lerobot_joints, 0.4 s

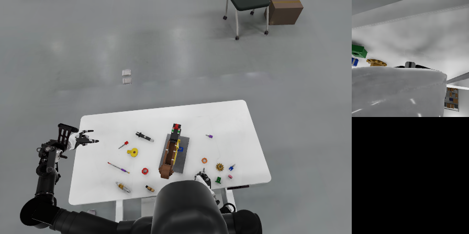R joints -29 -7 60 97 109 -7 -14, 289 -162 23, 68 -36 -64, 34 93 -15, 16, tips -57 135 183, -64 171 194, -55 135 143, -77 133 138, -98 136 136. L joints -74 70 -8 -63 1 -27 36, 474 414 270, 25 -85 -47, 80 45 -39, 87, tips 32 113 198, 37 214 197, 30 137 150, 52 135 148, 72 138 148. Camera 2 -7 1229, 50 -1 -87, -6 -100 -2
{"right_j1.pos": -28.5, "right_j2.pos": -6.6, "right_j3.pos": 60.2, "right_j4.pos": 97.4, "right_j5.pos": 108.5, "right_j6.pos": -6.8, "right_j7.pos": -14.0, "right_grip.pos": 18, "right_thumb_x.pos": -56.6, "right_thumb_y.pos": 134.8, "right_thumb_z.pos": 183.2, "right_index_x.pos": -63.6, "right_index_y.pos": 170.5, "right_index_z.pos": 194.1, "right_middle_x.pos": -54.9, "right_middle_y.pos": 134.7, "right_middle_z.pos": 143.2, "right_ring_x.pos": -77.2, "right_ring_y.pos": 133.3, "right_ring_z.pos": 137.7, "right_little_x.pos": -97.7, "right_little_y.pos": 136.4, "right_little_z.pos": 135.6, "left_j1.pos": -74.5, "left_j2.pos": 70.1, "left_j3.pos": -7.7, "left_j4.pos": -62.7, "left_j5.pos": 1.5, "left_j6.pos": -26.9, "left_j7.pos": 36.5, "left_grip.pos": 100, "left_thumb_x.pos": 31.5, "left_thumb_y.pos": 113.5, "left_thumb_z.pos": 197.5, "left_index_x.pos": 36.6, "left_index_y.pos": 214.3, "left_index_z.pos": 196.8, "left_middle_x.pos": 29.7, "left_middle_y.pos": 136.9, "left_middle_z.pos": 150.4, "left_ring_x.pos": 52.1, "left_ring_y.pos": 134.6, "left_ring_z.pos": 147.7, "left_little_x.pos": 72.3, "left_little_y.pos": 137.5, "left_little_z.pos": 148.2}

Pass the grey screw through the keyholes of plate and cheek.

{"right_j1.pos": -30.1, "right_j2.pos": -11.4, "right_j3.pos": 58.5, "right_j4.pos": 103.4, "right_j5.pos": 107.6, "right_j6.pos": -4.0, "right_j7.pos": -12.7, "right_grip.pos": 0, "right_thumb_x.pos": -56.6, "right_thumb_y.pos": 134.8, "right_thumb_z.pos": 183.2, "right_index_x.pos": -63.6, "right_index_y.pos": 170.5, "right_index_z.pos": 194.1, "right_middle_x.pos": -54.9, "right_middle_y.pos": 134.7, "right_middle_z.pos": 143.2, "right_ring_x.pos": -77.2, "right_ring_y.pos": 133.3, "right_ring_z.pos": 137.7, "right_little_x.pos": -97.7, "right_little_y.pos": 136.4, "right_little_z.pos": 135.6, "left_j1.pos": -74.5, "left_j2.pos": 70.1, "left_j3.pos": -7.7, "left_j4.pos": -62.7, "left_j5.pos": 1.5, "left_j6.pos": -26.9, "left_j7.pos": 36.5, "left_grip.pos": 100, "left_thumb_x.pos": 31.5, "left_thumb_y.pos": 113.5, "left_thumb_z.pos": 197.5, "left_index_x.pos": 36.6, "left_index_y.pos": 214.3, "left_index_z.pos": 196.8, "left_middle_x.pos": 29.7, "left_middle_y.pos": 136.9, "left_middle_z.pos": 150.4, "left_ring_x.pos": 52.0, "left_ring_y.pos": 134.6, "left_ring_z.pos": 147.7, "left_little_x.pos": 72.3, "left_little_y.pos": 137.5, "left_little_z.pos": 148.2}
